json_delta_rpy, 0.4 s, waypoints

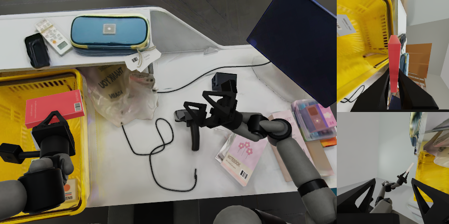R 395 -136 290, 28 86 43, 5 44 -90, 89. L 338 213 312, 85 30 -44, 46 1 89, 17. Camera 145 -58 896, 34 -1 -94, 1 -100 1

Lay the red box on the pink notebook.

{"right": {"position": {"x": 18.5, "y": 29.2, "z": -33.2}, "rotation": {"roll": -1.9, "pitch": 6.3, "yaw": 17.0}}, "left": {"position": {"x": 37.2, "y": -149.0, "z": -0.9}, "rotation": {"roll": 12.9, "pitch": -8.0, "yaw": -17.5}, "grip": 0.00}}
